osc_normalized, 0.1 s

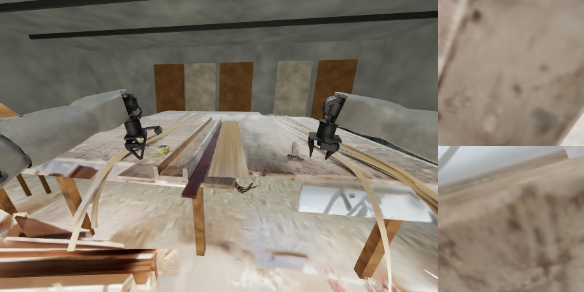R 713 -365 86, 14 -6 -99, 43 90 1, 54. L 741 395 94, 12 -3 -99, -95 -30 -10, 89. Base. Camera 143 61 341, 94 -1 -35, -1 -100 0

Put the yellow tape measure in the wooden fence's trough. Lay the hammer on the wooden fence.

[0.000, 0.000, 0.000, 0.000, 0.000, 0.000, -0.23, 0.000, 0.000, 0.000, 0.000, 0.000, 0.000, -0.98, 0.032, 0.000, 0.000]
